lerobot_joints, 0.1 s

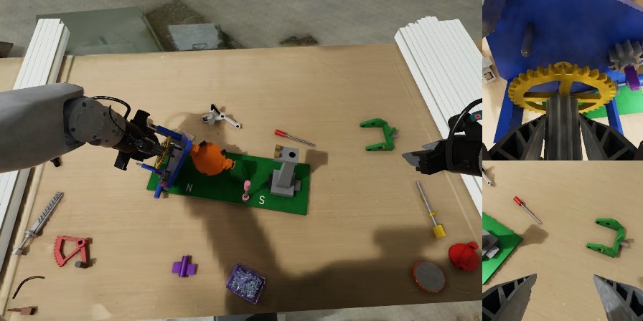R joints -84 53 55 -122 113 12 20, 371 -360 235, 54 19 -82, 34 -94 0, 50. L joints -38 -52 72 -91 -39 -15 -29, 483 222 105, 24 -32 -92, -84 41 -36, 28. Camera 101 15 757, 46 -2 -89, -5 -100 0
{"right_j1.pos": -84.2, "right_j2.pos": 52.6, "right_j3.pos": 55.1, "right_j4.pos": -121.5, "right_j5.pos": 113.4, "right_j6.pos": 12.3, "right_j7.pos": 19.5, "right_grip.pos": 60, "left_j1.pos": -37.7, "left_j2.pos": -52.3, "left_j3.pos": 72.5, "left_j4.pos": -91.1, "left_j5.pos": -39.4, "left_j6.pos": -14.9, "left_j7.pos": -29.1, "left_grip.pos": 34}

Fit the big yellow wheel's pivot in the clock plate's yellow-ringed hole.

{"right_j1.pos": -84.2, "right_j2.pos": 52.6, "right_j3.pos": 55.1, "right_j4.pos": -121.5, "right_j5.pos": 113.4, "right_j6.pos": 12.3, "right_j7.pos": 19.5, "right_grip.pos": 60, "left_j1.pos": -37.4, "left_j2.pos": -52.6, "left_j3.pos": 72.3, "left_j4.pos": -91.6, "left_j5.pos": -39.4, "left_j6.pos": -14.4, "left_j7.pos": -28.7, "left_grip.pos": 0}
